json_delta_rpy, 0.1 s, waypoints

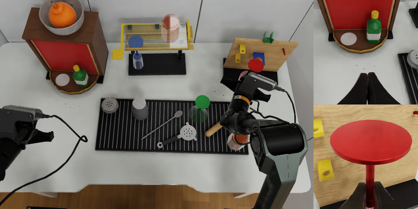R 474 -356 137, 87 -41 -29, -43 -90 -1, 7. L 275 302 259, 81 -11 -58, -14 -99 -1, 0. Camera -2 -38 1001, 39 0 -92, 0 -100 0

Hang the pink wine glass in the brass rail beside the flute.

{"right": {"position": {"x": -4.2, "y": 0.4, "z": 0.3}, "rotation": {"roll": 0.0, "pitch": 0.6, "yaw": -0.4}, "grip": 0.00}, "left": {"position": {"x": -0.2, "y": -0.1, "z": -0.6}, "rotation": {"roll": -0.5, "pitch": 0.2, "yaw": -0.3}}}
